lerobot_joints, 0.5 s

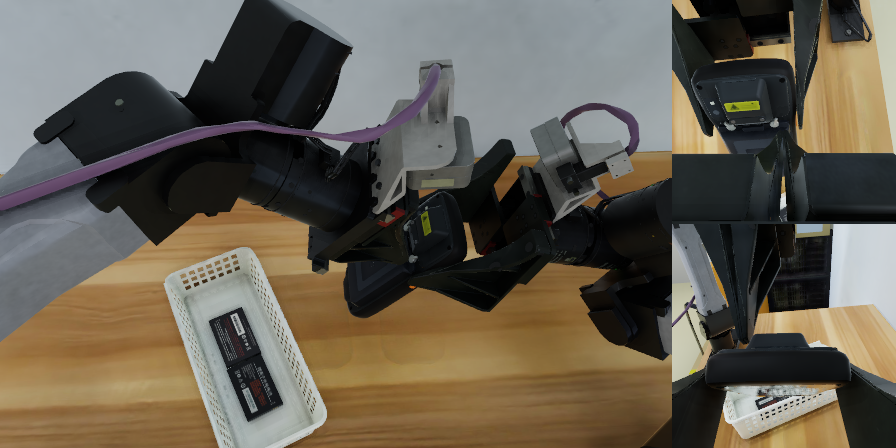R joints 32 70 29 64 -53 23, 191 -37 290, 4 97 22, 100 -2 -8, 75. L joints -51 85 94 -51 36 28, 168 -13 314, -8 -83 -55, -100 9 1, 0. Camera -64 74 723, 54 -7 -84, -7 -100 3
{"right_j1.pos": 32.5, "right_j2.pos": 70.1, "right_j3.pos": 28.8, "right_j4.pos": 63.8, "right_j5.pos": -53.5, "right_j6.pos": 23.0, "right_grip.pos": 86, "left_j1.pos": -50.7, "left_j2.pos": 84.7, "left_j3.pos": 93.7, "left_j4.pos": -51.2, "left_j5.pos": 36.0, "left_j6.pos": 27.7, "left_grip.pos": 0}

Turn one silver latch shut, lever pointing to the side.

{"right_j1.pos": 33.0, "right_j2.pos": 69.6, "right_j3.pos": 28.7, "right_j4.pos": 62.9, "right_j5.pos": -53.0, "right_j6.pos": 22.8, "right_grip.pos": 39, "left_j1.pos": -51.2, "left_j2.pos": 85.1, "left_j3.pos": 93.5, "left_j4.pos": -50.0, "left_j5.pos": 34.2, "left_j6.pos": 26.3, "left_grip.pos": 0}
